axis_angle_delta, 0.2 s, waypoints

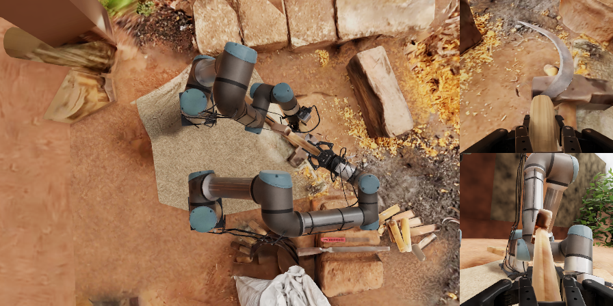R 464 28 319, -79 61 -8, 60 79 12, 33. L 481 117 119, 35 -46 -81, -69 -71 11, 37. Camera 137 36 2050, 0 -1 -100, 100 -8 0

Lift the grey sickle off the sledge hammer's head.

right position: 0.0 0.0 0.0; rotation: 0.17 -0.27 -0.95 0.1; gripper: 0.0
left position: -0.3 -0.2 -3.0; rotation: 0.64 -0.30 -0.71 0.7; gripper: 0.0
